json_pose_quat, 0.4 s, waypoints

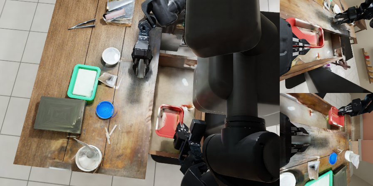R 239 -114 44, 1 66 -75, 100 -2 -1, 31. L 43 116 41, 8 -67 -74, -99 6 -16, 6. Camera 203 248 948, 3 -28 -96, -99 -11 0
{"right": {"position": [0.239, -0.114, 0.044], "rotation": [0.248, -0.669, -0.656, -0.247], "gripper": 0.031}, "left": {"position": [0.043, 0.116, 0.041], "rotation": [0.206, 0.619, -0.697, 0.297], "gripper": 0.006}}

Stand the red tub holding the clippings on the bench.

{"right": {"position": [0.239, -0.115, 0.041], "rotation": [0.269, -0.660, -0.647, -0.270], "gripper": 0.000}, "left": {"position": [0.086, 0.119, 0.053], "rotation": [0.200, 0.621, -0.697, 0.298], "gripper": 0.000}}
